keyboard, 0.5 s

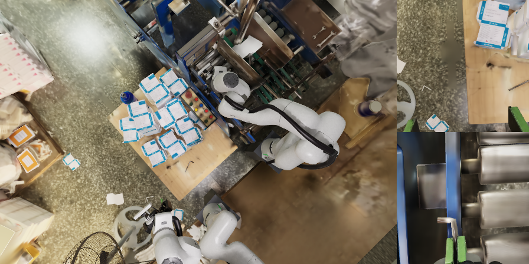R 73 1193 371, -21 96 21, 69 0 72, 5. L -200 991 -274, -35 89 30, 70 3 72, 88. Camera 1466, 0 100 8, 100 0 0

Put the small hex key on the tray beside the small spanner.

R> d8 r46 s8 x5
